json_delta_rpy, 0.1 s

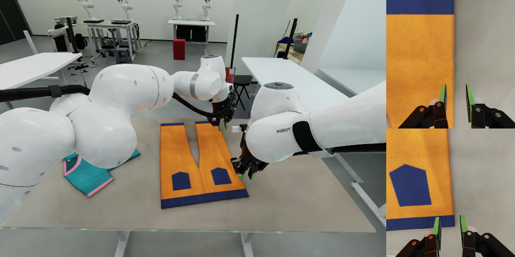R 330 -202 56, 0 0 -100, 16 -99 0, 34. L 614 -156 57, 4 -25 -97, 15 -96 25, 29. Camera -76 6 578, 79 -3 -61, -1 -100 3

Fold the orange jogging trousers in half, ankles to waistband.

{"right": {"position": {"x": 0.3, "y": -0.2, "z": -3.0}}, "left": {"position": {"x": 0.2, "y": -0.1, "z": -3.2}, "grip": 0.36}}
